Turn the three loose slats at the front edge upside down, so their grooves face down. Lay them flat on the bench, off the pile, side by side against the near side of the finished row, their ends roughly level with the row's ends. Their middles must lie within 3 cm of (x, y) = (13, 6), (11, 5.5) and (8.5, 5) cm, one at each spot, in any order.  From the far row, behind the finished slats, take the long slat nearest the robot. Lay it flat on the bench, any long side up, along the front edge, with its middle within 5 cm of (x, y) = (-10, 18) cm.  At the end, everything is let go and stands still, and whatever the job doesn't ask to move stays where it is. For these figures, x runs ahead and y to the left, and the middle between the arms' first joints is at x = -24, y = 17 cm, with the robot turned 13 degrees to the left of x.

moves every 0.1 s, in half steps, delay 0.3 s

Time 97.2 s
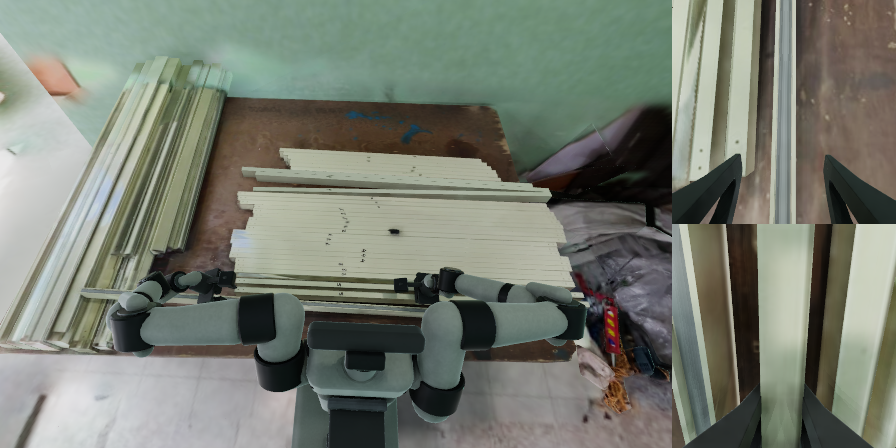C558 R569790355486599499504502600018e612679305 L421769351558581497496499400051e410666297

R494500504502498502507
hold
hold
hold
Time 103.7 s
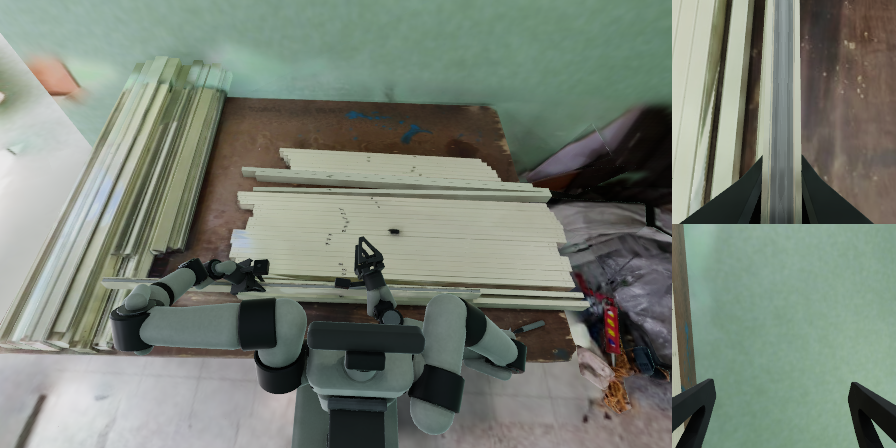C558 R517728377468477592506403477079e603727297 L447767357559580493499492400017e411664298

L551488524496502498490
L555490525490498500490
L572484537490498498490
L557484525494502496490
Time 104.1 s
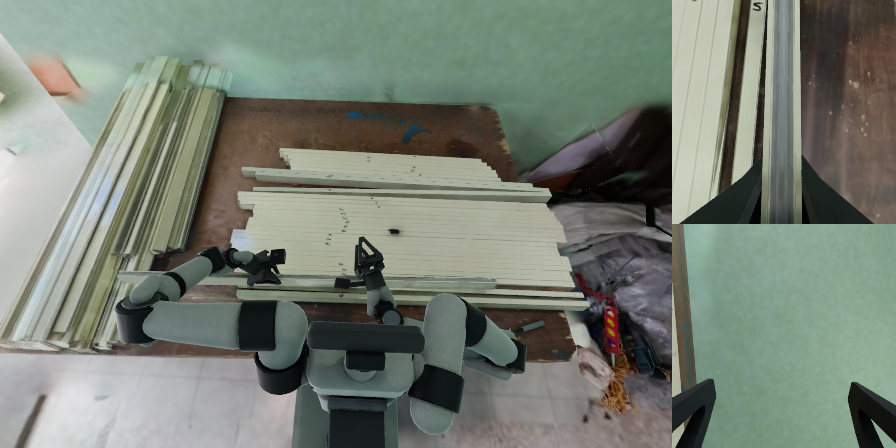C558 R517728377468477592506403477079e603727297 L458764361560579489500486401017e412664302

L553488524492502498490
L555492527486498499490
L564488541486498499490
L572482543486498497490
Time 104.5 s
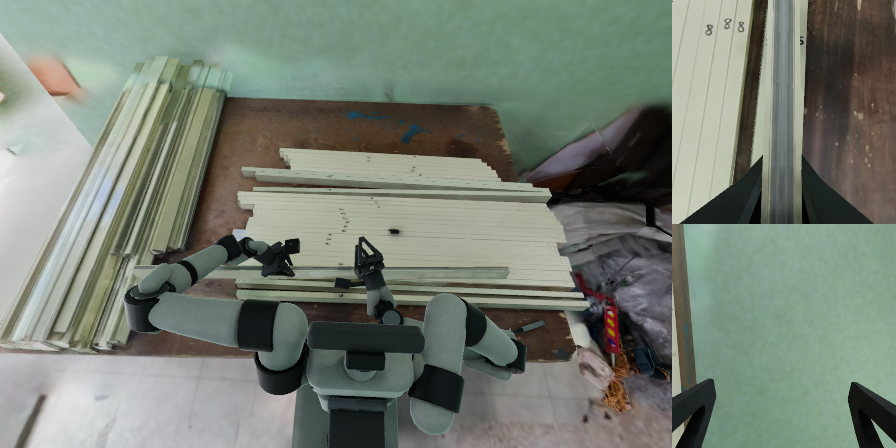C558 R517728377468477592506403477079e603727297 L468761367561578485501480402017e414666308

L570488539484498499490
L568488541482498497490
L568484541480498497490
L570480539478496497490
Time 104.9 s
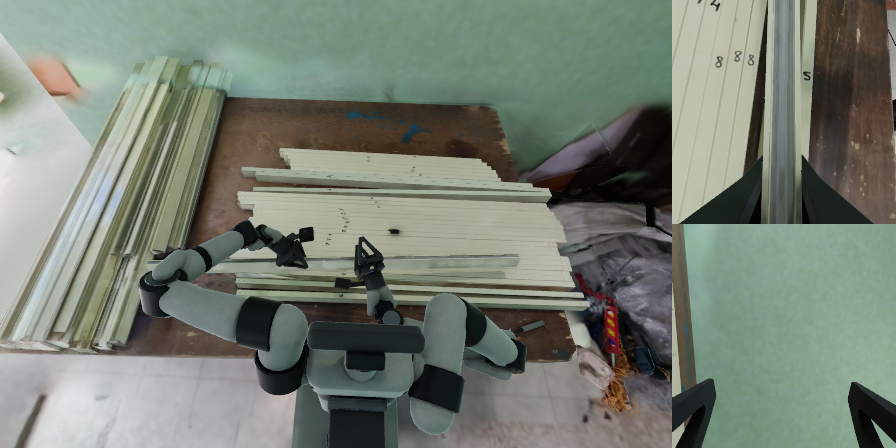C558 R517728377468477592506403477079e603727297 L479759373562576479504470405017e417669317

L561484529482498497490
L557474525478498495490
L553464524470494495490
L547448520468492496490
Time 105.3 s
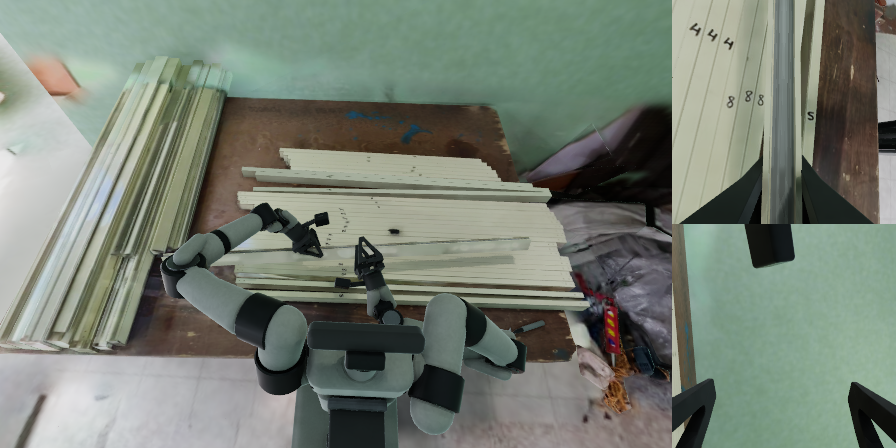C558 R517728377468477592506403477079e603727297 L491756381564572471507457410017e423674328

L543436512466494494490
L532432502464496494490
L528432501464494494490
L524436493464494494490e523498519
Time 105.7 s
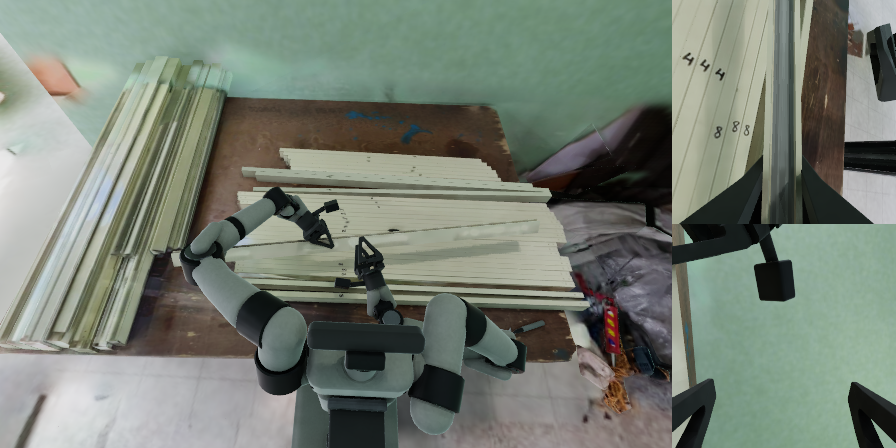C558 R517728377468477592506403477079e603727297 L499749385567563460510439421017e430675335

L522440491464494492490e521500517
L521454481464496492490
L521468471464496494490
L518478467468498494490
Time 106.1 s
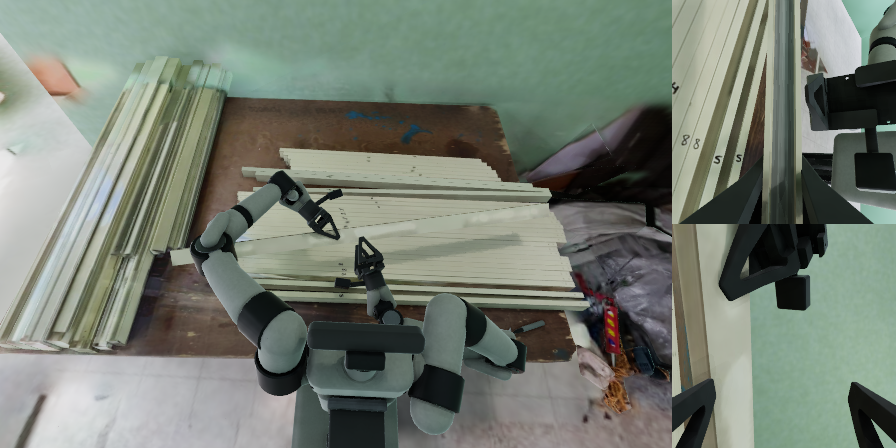C558 R517728377468477592506403477079e603727297 L503736384571549450511421439017e435674339

L516484467472498493490
L513490473478498495490
L511494475482500497490
L511494477484500497490
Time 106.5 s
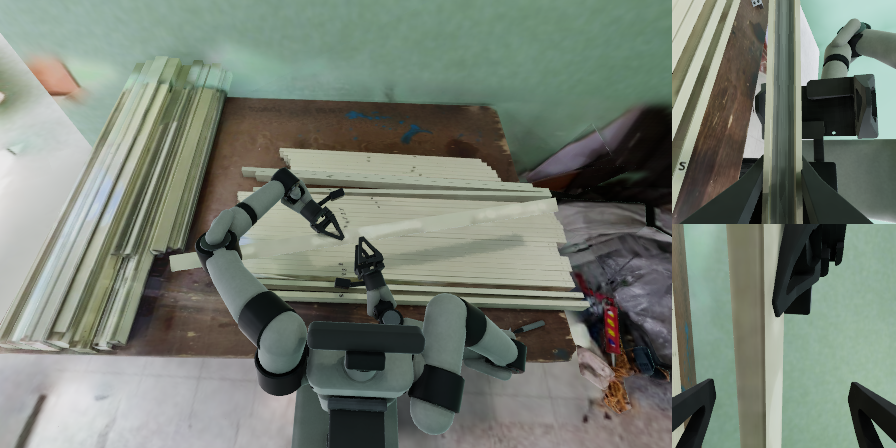C558 R517728377468477592506403477079e603727297 L506731380574535443509410456017e437674340

L511494479486500497490
L507496484488500497490
L505496484488500497490
L507494484488500497490
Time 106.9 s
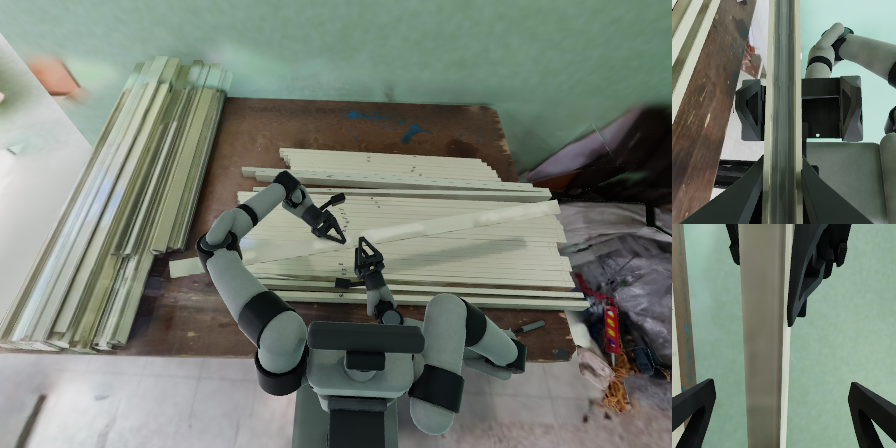C558 R517728377468477592506403477079e603727297 L508729376576527441508406467017e437675340

L507494484488500497490
L505496488490500496490
L506496492492500496490
L504496494
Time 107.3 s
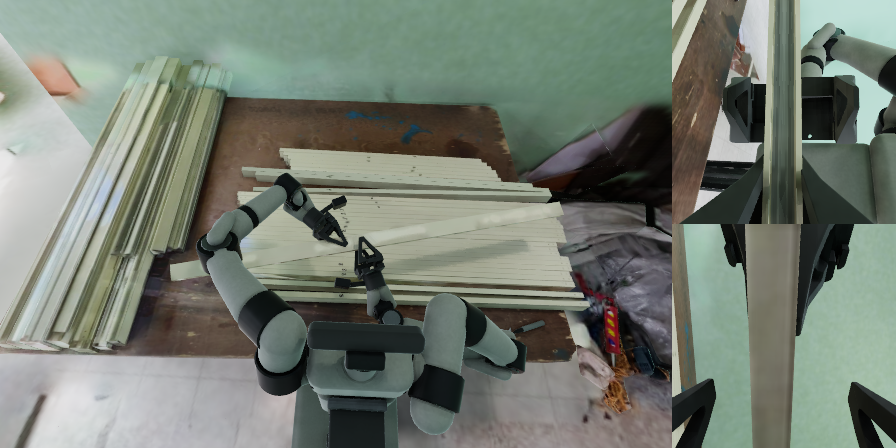C558 R517728377468477592506403477079e603727297 L509729373576523439507404472017e437675340

L504496496
L504496496
L504496496
L504496496
L504496496
L502498498
hold
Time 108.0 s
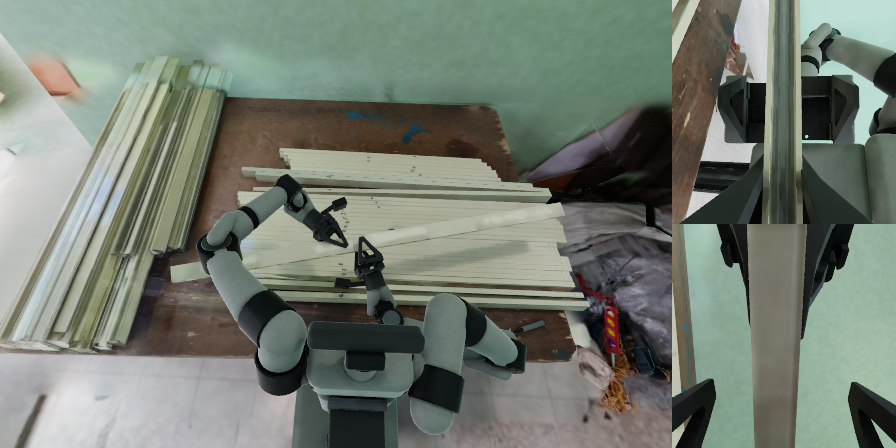C558 R517728377468477592506403477079e603727297 L509729372576521439506403475017e437676340

hold
R498500502502500500460
R498500502502500500460
R498500502500500500460
R500502502500500498460e498508490
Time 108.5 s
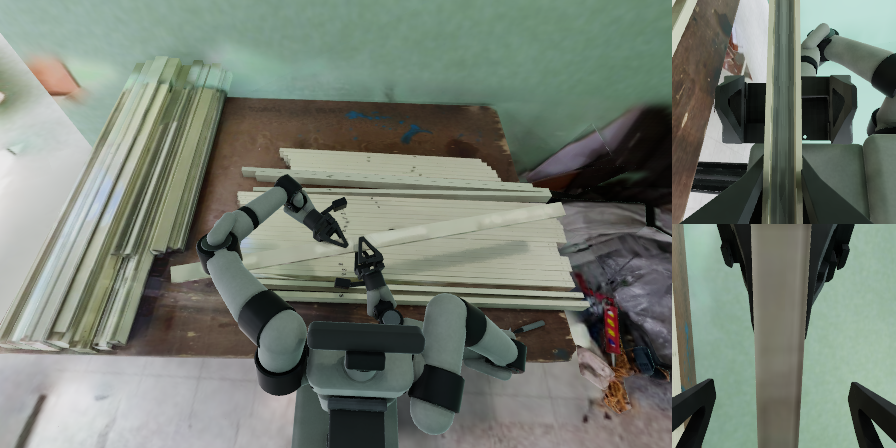C558 R517728377468477592506403477073e603727297 L509729372576520439506403476017e437676340

R500504502500500498471e498508490
R502502500500500500484
R502502500500500500484
R502500500500500500484
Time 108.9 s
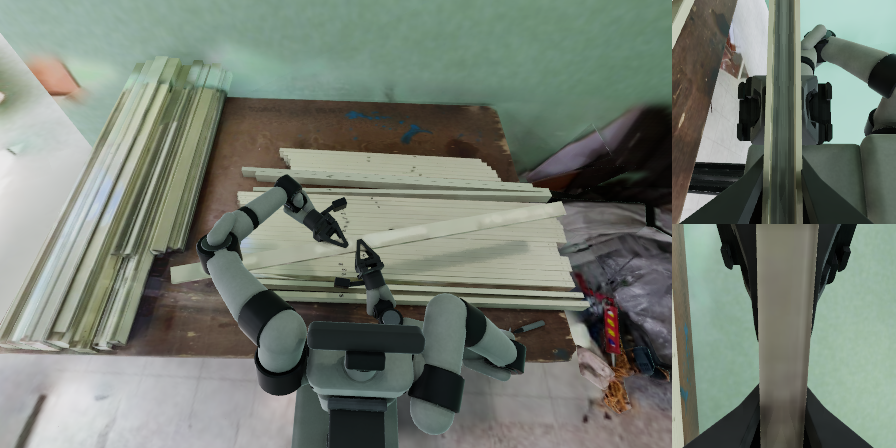C558 R517728377467477592505403477018e602727297 L509729372577519439505403476017e437676340

L500500500500500502525
L500500498500500500525
L500502500502500502522
R500494500 L498506500
R500494500 L496508500
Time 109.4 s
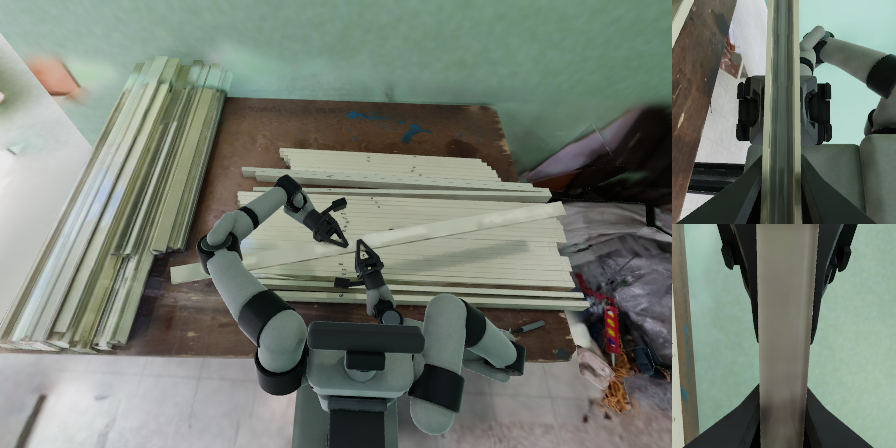C558 R516729377467477592505403478018e602728296 L509728372577518439505403477028e437676340

R500494500 L496508500
R502494500 L496508500
R502494500 L489502529512500505534
R502494500 L481496559522500507534
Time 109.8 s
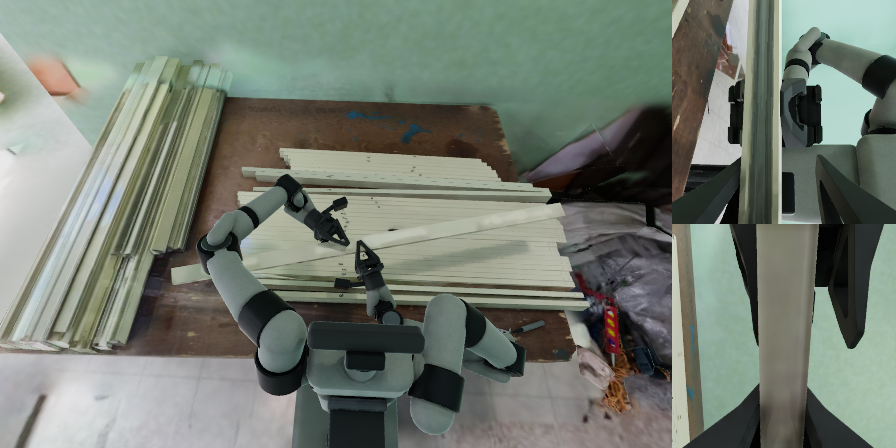C558 R517730377467479592505402479018e602728296 L510727372577518438504403477041e437676341

R500494500 L483496557522500507521
R522510509498506500490e503510478 L484486533522502507500
R547528520494510500490e509506470 L479478517524506507500
R555538519490510498490 L473472517526506509500
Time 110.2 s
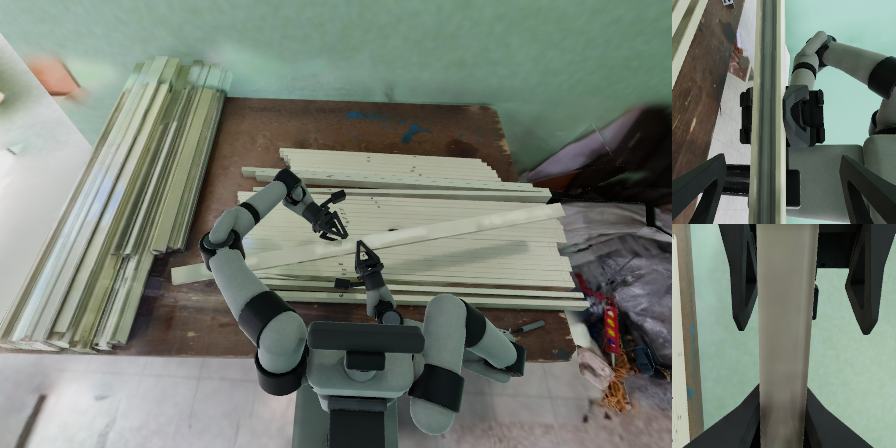C558 R517730377467479592505402479018e602728295 L508726378577523440505405470073e439674341

R555538525490512498490 L467470522527502511500
R556520535496514500490 L465468524528502509500
R548512536498512500490e499512484 L471472521526502509500
R546508538498514498490e495518486 L471474521524502509500
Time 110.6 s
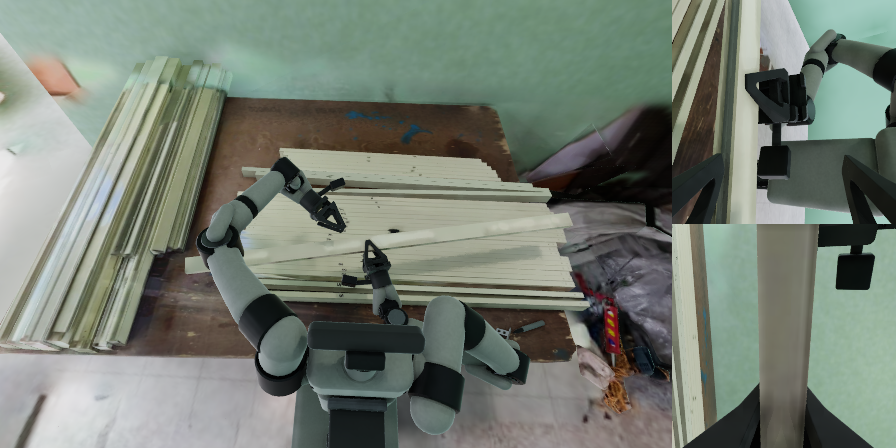C558 R523735380472483595504401484018e603729292 L506720382575532441505409458074e439670341

R546506544496516500490 L471474521526504509500
R546500548496516502490 L469472521526502509500
R553492554500520500490 L469468521526502507500
R555490553500520498490e486520507 L467470524528502509500
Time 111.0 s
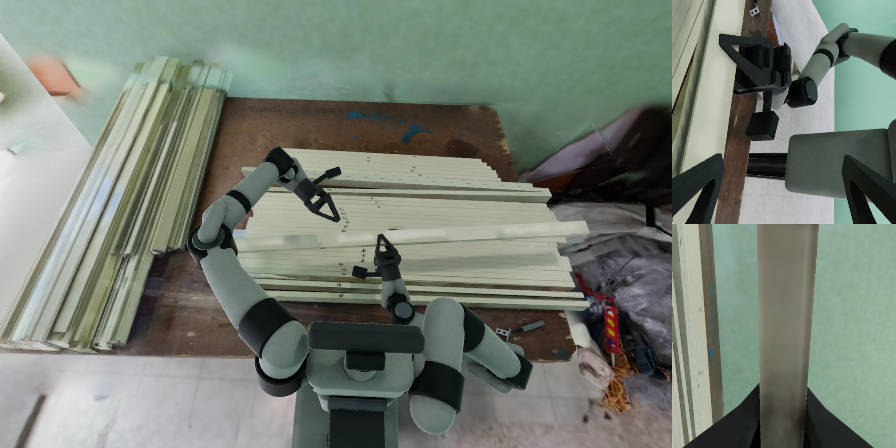C558 R534739388480487597501401487018e604729290 L502713385572542445507417445074e437664338

R557488553500520500490e484522505 L467470524528502509500
R560490541500520500490 L487484519528500505500
R564496531498520500490 L505502512528498501500
R567494529498520500490 L514514507524498499500
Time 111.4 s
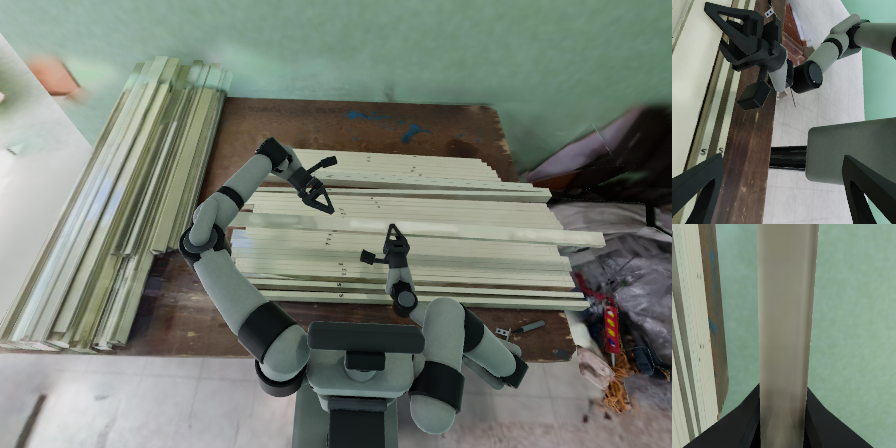C558 R544740397492490599500400490018e603732291 L498706388570552451506427432074e436659334

R571492521498520498490 L512516509522498499500
R573494515496520498490e506500490 L511514512526496499500
R575492510496520498490e505502486 L512512509526496499500
R572494503496518500490 L510512510524496499500
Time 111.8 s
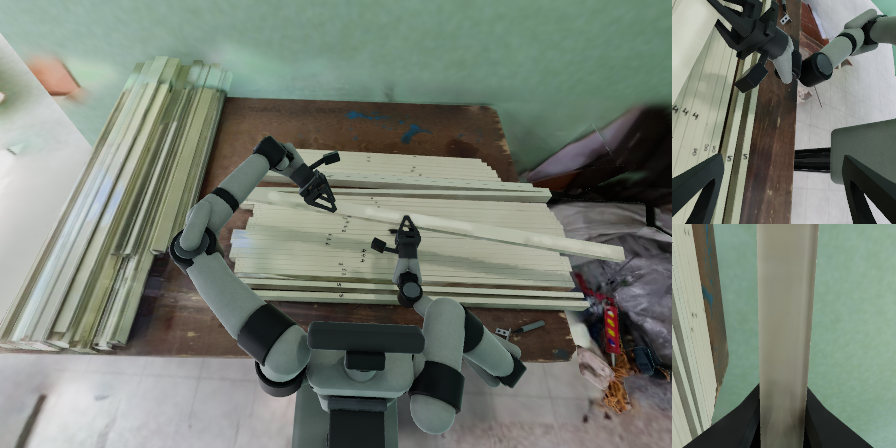C558 R557738405506492599499400492018e602733292 L500703390570560460504441419074e433657331

R572496499496518500490 L509512512522496499500
R580494498496520498490 L510512510522496497500
R550494498498512498490 L502510510516496499500
R548492498498510498490 L502510510516496499500
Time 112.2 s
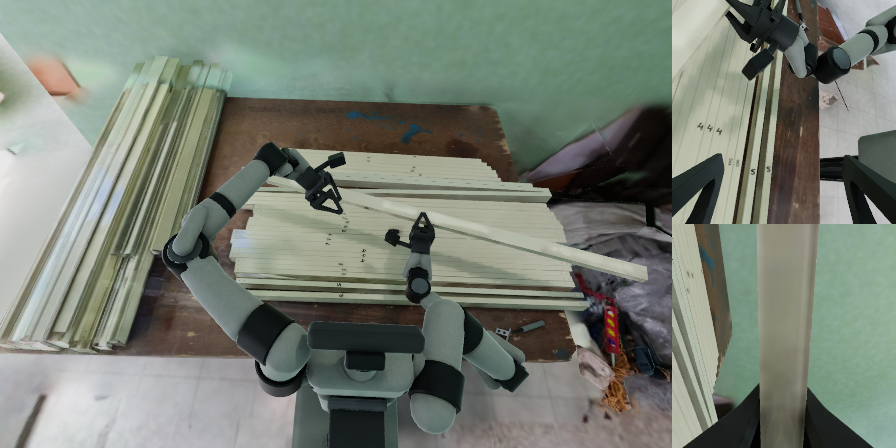C558 R571738407519495598498400496018e603733290 L505704390572563470503454411074e430657328

R562494497498514500490 L509510514522496499500
R580492496496518498490 L514510509524498497500
R552494496498514498490 L506510508516496499500
R550496494498512498490 L504512510516496499500
